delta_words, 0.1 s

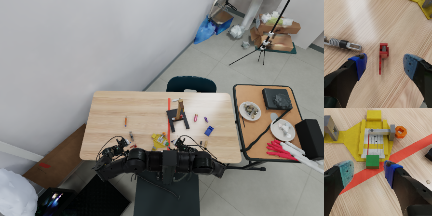R 55 1276 358, -74 50 45, 52 0 85, 38. L -226 1269 345, 63 65 43, 56 1 -83, 48. Camera 1328, 0 89 46, 100 0 0

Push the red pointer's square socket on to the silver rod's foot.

R right 0 tipaway 0 open 1 L right 2 down 9 away 5 tipaway 1 open 1
